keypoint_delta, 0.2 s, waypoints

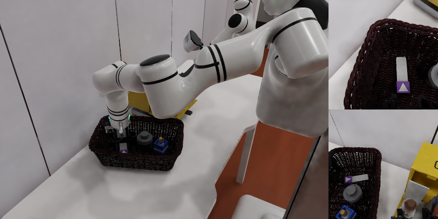R 32 569 911, -65 76 2, 4 1 100, 37. L -135 658 710, -4 96 27, 99 0 15, 44. Camera 731, 0 58 81, 100 0 0

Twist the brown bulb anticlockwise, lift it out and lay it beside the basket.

R491506499501502508501501499 L500500501505500499496499498
